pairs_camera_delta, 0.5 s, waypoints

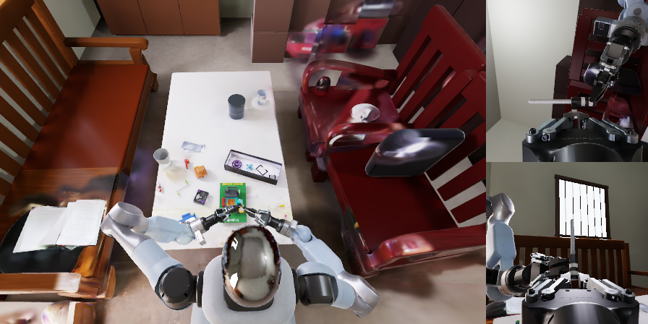R 16 235 1241, -91 -42 0, 36 -78 52, 13. L -19 214 1229, 89 -45 5, 26 60 76, 8. Camera 1383, 2 -53 -85

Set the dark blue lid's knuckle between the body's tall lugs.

R: position x=-1 y=+0 z=-3 rotation rx=+0.1 ry=-0.2 rz=+0.0 grip=-13 | L: position x=+0 y=+0 z=+0 rotation rx=-0.1 ry=+0.0 rz=+0.0 grip=+15
